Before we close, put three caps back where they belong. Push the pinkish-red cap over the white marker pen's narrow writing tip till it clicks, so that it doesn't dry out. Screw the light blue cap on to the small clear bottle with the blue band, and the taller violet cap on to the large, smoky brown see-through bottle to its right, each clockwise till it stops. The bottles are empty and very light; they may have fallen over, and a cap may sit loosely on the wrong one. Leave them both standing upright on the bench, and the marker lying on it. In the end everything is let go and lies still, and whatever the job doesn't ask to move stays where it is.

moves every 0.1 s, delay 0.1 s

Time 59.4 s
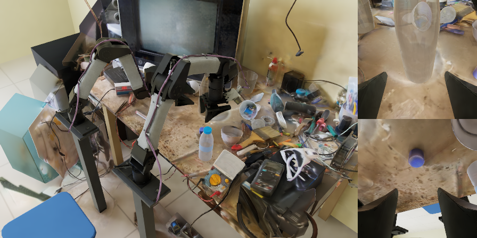C540 R527700494501600502523502403060 L518700531600499490490499400087

R494511504498498503500
R494510503498498503500
R496506502
R498502501
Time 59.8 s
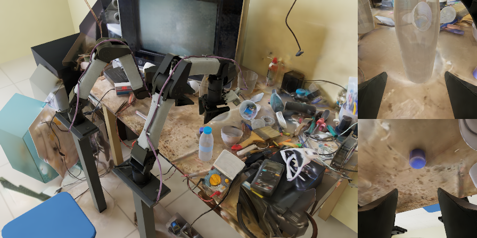C540 R526702494499600500525500403060 L518700531600499490490499400087

hold
hold
R500514501 L514500497
R501525501 L526500496
R500530499 L532499494
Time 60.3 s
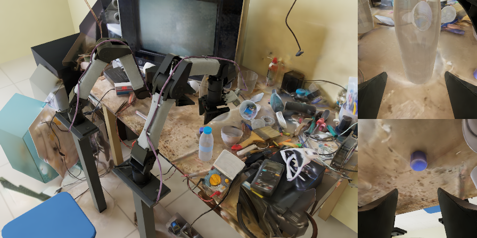C540 R527705495500600501525501403060 L520701531599500490490499401087

R499527497 L529497495
R500519498 L522497498
R500515498 L518497499
R501513499 L515498500
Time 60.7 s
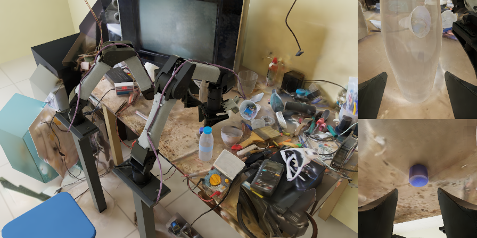C540 R527713495499600500526500403060 L529701529599500489489499401087

R500512498 L513498499
R500511498 L511498499
R500510498 L510498499
R501509499 L510498499
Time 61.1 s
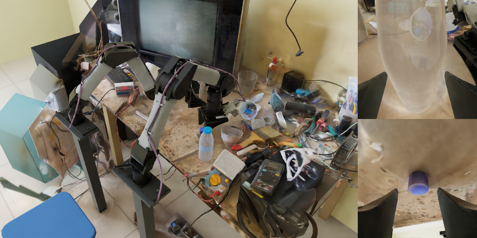C540 R526717495499600500526500403060 L533701529599500490490499401087

R501509499 L511499499
R501508499 L509499499
R500505498 L506499499
R500503498 L503498499
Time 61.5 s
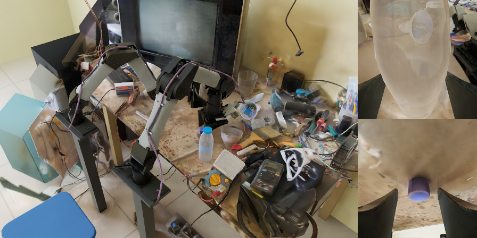C540 R526720495499600500526500403060 L536701529599500490490499401087

L502498499
L502499499
L502499499
hold
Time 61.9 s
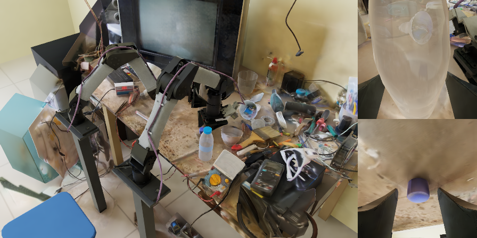C540 R526720494499600499526500403060 L536701529599500490490499401087

hold
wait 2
R501499500500500500494 L500501501500500500495
R501499500500500500494 L499502501500500500495
R501499500500500500460 L499502501500500500460
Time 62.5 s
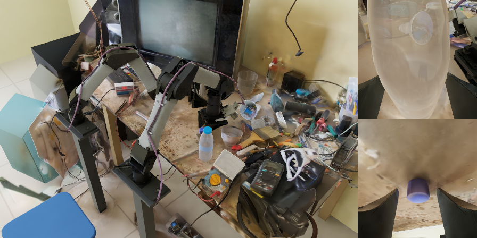C540 R526721494499600499526500403056 L537701529600500490490499401084

R501499501500500500460 L499501501500500500460
R500499501500500500461 L499500501500500500460
R500499501500500500470 L499500501500500499460
R501499501500500500470 L499499501500500499460
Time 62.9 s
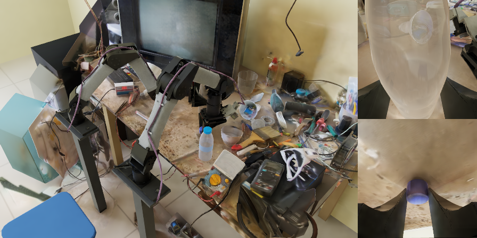C540 R526721494499600499526500403031 L537701529600500490490499401065

R501499501500500500470 L499500501500500500460
hold
R501499502
R502499502
R502498502
R502498502
R501498501
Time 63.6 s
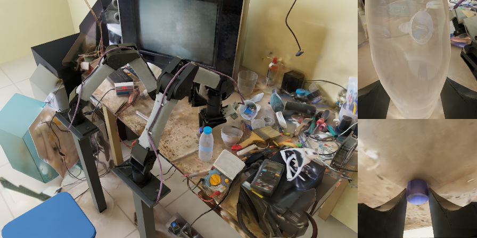C540 R526721495499600499526500403031 L537701529600500490490499401065

R501499500
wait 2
R500492500502500498490 L500489500500500498490
R501484501503500497490 L500479500500500497490
R503464498504496496490 L500460500501500496490
R506444496505491494490 L501440500502500495490
R514434495507484491490 L502437501503500494490
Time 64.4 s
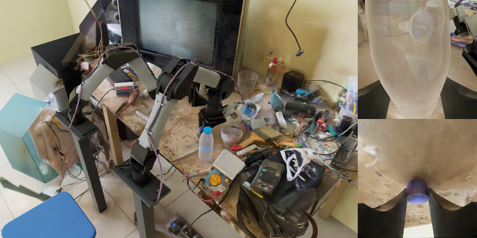C540 R525718493498600498528499404031 L537700529599502490490498401065

R521435495509479488490 L503441502504501491490
R521446489507476489490 L505457501504501492490
R519454485504474491490 L505471500504501495490
R517458484503473491490 L506475498505502495490
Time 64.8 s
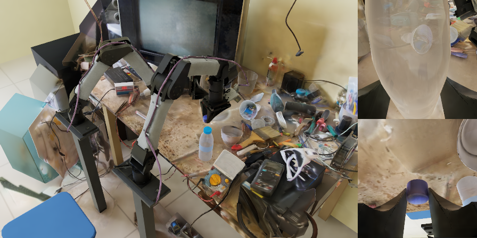C540 R530701492504600505546502411031 L537691529600500490490501400065

R517457485503473490490 L507475497505502494490
R516455486503472489490 L507477495505503494490
R516454487504472489490 L508481494505503495490
R515455487504472489490 L509485491505503495490
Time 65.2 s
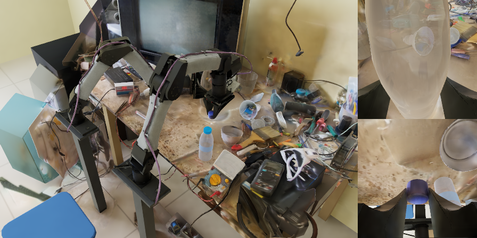C540 R534692488508599508568500427031 L538690530599499490490504401065

R513455487503473490490 L509488487505504496490
R511455488503473490490 L510493483505504497490
R510456491504472490490 L511496482505504497490
R508457492504472490490 L511498482505504498490
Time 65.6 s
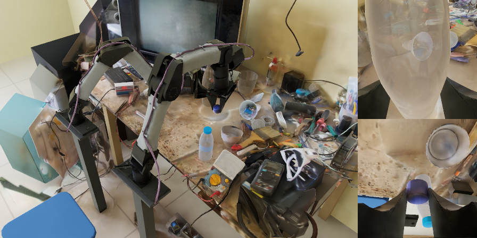C540 R538682485512599511585495448031 L540688527599497488488509401065

R506457492504472491490 L511499482505503498490
R504458493504472491490 L512498482506503497490
R504459493504472490490 L512498482506503497490
R502461494504472490490 L512499482506503497490
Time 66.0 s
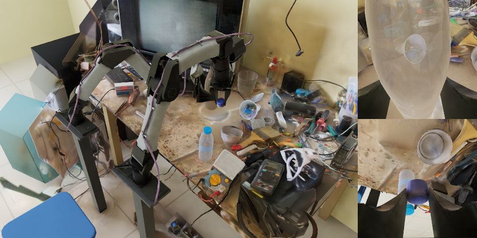C540 R540672483514598515596490473031 L542689521599497484484513402065

R501462494504472490490 L512498483506503497490
R500464495504472491490 L513497483506502497490
R499464496504473491490 L513497482506502497490
R498466497504473491490 L512497482505502497490
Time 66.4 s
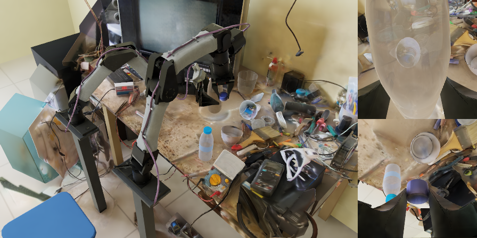C540 R541664482516597520599484500031 L545690515598496480481519404065

R497467497504472490490 L511498482505502497490
R496468498504472490490 L511500482505502497490
R495469498504472490490 L512500482506501497490
R495472500504473491490 L513500479507502497490
